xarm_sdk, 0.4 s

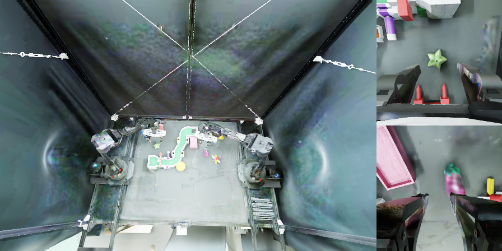R 176 -124 88, -20 2 -98, -27 -96 3, 26. L 203 228 79, -23 5 -97, 4 100 5, 64. Camera -234 9 1226, 45 -1 -90, 2 -100 2
right.set_servo_cartesian([176.3, -123.6, 88.3, 178.2, 11.3, -15.9])
right.set_gripper_position(347)
left.set_servo_cartesian([202.6, 228.2, 79.4, 177.2, -13.4, 178.5])
left.set_gripper_position(837)

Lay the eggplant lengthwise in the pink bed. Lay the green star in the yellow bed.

right.set_servo_cartesian([164.4, -141.6, 77.7, 179.3, 14.1, -3.4])
right.set_gripper_position(367)
left.set_servo_cartesian([203.9, 230.1, 59.3, 179.7, -14.6, 178.8])
left.set_gripper_position(844)
